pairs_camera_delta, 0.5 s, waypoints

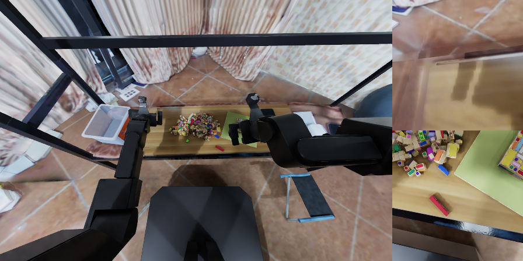R 171 2 445, -10 4 99, 98 -19 11, 99. L -239 -92 636, -8 -49 87, 99 6 12, 99. Base. Camera 622, -1 -50 -87

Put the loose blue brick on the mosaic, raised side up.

R: position x=+0 y=+0 z=+0 | L: position x=+0 y=+0 z=+0 grip=-1 | base forward=+25 left=+7 turn_left=-0.3
